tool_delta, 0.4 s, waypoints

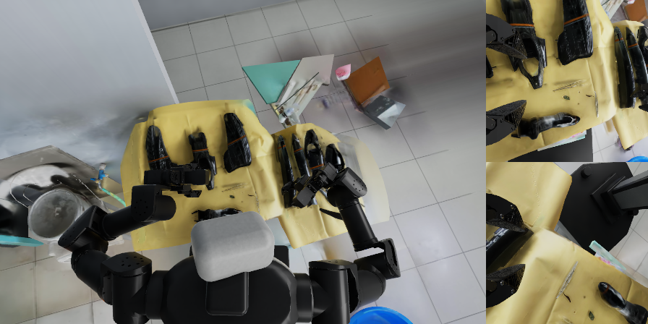R 188 1183 260, -39 91 -13, -70 -20 68, 52. L -167 1035 296, 35 91 21, 1 22 -98, 66. Camera 1204, 0 94 34, 100 0 0

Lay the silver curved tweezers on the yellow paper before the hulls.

R571562510518484440501 L499500500500500499501
